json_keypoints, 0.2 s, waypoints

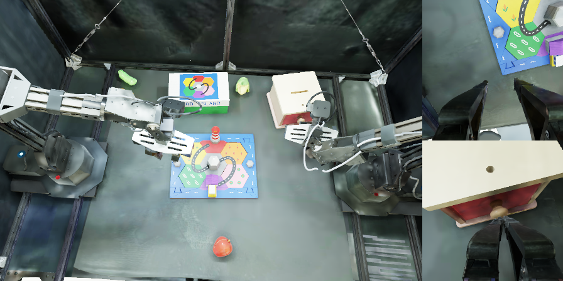R 177 -272 66, 76 -4 -64, -6 -100 -1, 0. L 0 148 156, -1 0 -100, -19 -98 0, 31. Camera -271 19 890, 41 1 -91, 5 -100 1
{"right": {"points": [85.7, -267.4, 142.8, 178.0, -262.2, 65.7, 176.8, -282.2, 65.6]}, "left": {"points": [0.2, 148.4, 276.3, -5.3, 122.8, 156.4, 4.4, 173.3, 156.1]}}

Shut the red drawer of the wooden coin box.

{"right": {"points": [65.2, -272.7, 164.6, 157.3, -262.3, 86.9, 155.5, -293.1, 86.7]}, "left": {"points": [-0.1, 148.5, 276.3, -5.7, 122.1, 156.4, 4.4, 173.8, 156.2]}}
